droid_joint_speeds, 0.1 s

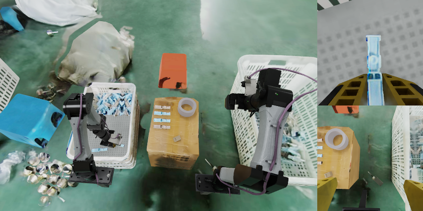R joints -12 77 97 -83 -5 -10, 275 -354 610, 46 0 -89, 0 -100 -1, 94. L joints 7 137 43 -4 23 110, 229 273 132, -9 -40 -91, -98 20 0, 18. Camera -152 -22 1252, 52 2 -85, 7 -100 1

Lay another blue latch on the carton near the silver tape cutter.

[0.00, 0.00, 0.00, 0.00, 0.00, 0.00, 0.00, 0.00, -0.10, -0.03, -0.07, 0.00, 0.00, 1.00]
